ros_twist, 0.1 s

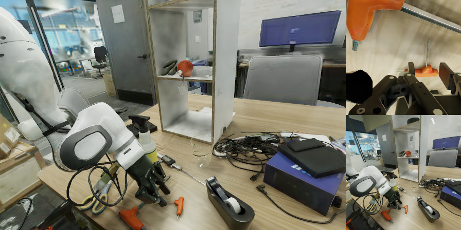R 398 -76 36, 16 -47 -87, 94 34 -2, 38. Camera 125 -341 486, 73 54 -42, 56 -82 -8

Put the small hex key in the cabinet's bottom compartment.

twist: {linear: {x: 0.001, y: -0.003, z: -0.025}, angular: {x: 0.00, y: 0.00, z: 0.00}}
gripper: {position: 0.038}
